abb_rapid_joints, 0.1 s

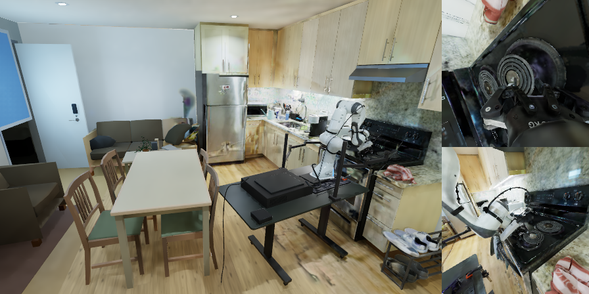R joints -12 9 8 -140 -98 157 34, 546 -51 76, 49 -39 -78, -62 47 -63, 54. Camera -1745 -1291 899, 42 85 -32, 90 -44 0
MoveAbsJ [-11.6,8.8,7.8,-140.0,-97.5,157.3,33.6], vmax, fine, tool0;
g_MoveTo 54.3;

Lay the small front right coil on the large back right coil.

MoveAbsJ [-12.2,11.2,7.3,-138.0,-98.0,158.9,33.2], vmax, fine, tool0;
g_MoveTo 54.0;
